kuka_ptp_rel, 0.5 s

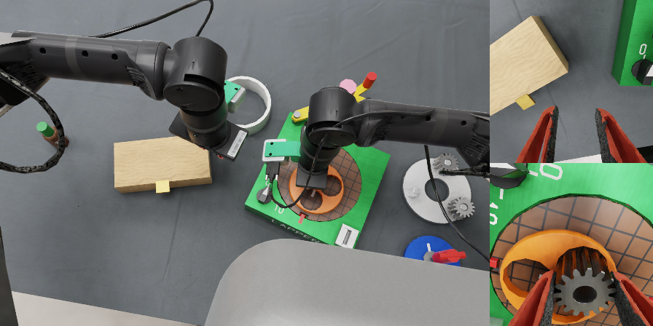R joints 24 170 -80 -18 -91 1, 390 -20 84, 0 -1 -100, 100 0 0, 42. L joints -37 148 -59 6 88 -70, 373 159 178, -1 -1 -100, -31 -95 1, 27. Camera 160 73 787, 31 4 -95, 13 -99 0

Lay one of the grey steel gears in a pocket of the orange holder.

R: PTP_REL {A1 -0.95, A2 0.04, A3 -0.52, A4 -0.97, A5 0.16, A6 -0.48}
R: GRIP(28.1)
L: GRIP(27.5)
